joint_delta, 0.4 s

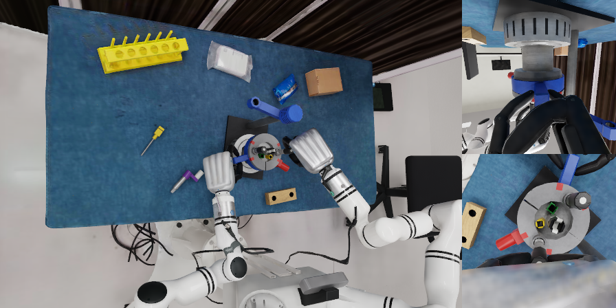R joints 65 -88 48 -119 10 72 246, 409 -25 202, -3 7 -100, 83 55 1, 18, tips -9 99 114, -28 115 144, -26 72 85, -38 80 64, -56 81 57. L joints -19 -111 -23 -109 48 74 32, 385 92 117, 33 -92 -22, 94 33 1, 17, tips 21 98 106, 48 121 136, 41 79 83, 54 82 67, 68 86 54. Camera 345 507 967, 6 -42 -91, -1 -91 42

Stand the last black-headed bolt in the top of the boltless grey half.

R616362534572492768565482t500500500i500499500r500500500 L500500500500500500500483t500500500i500500500
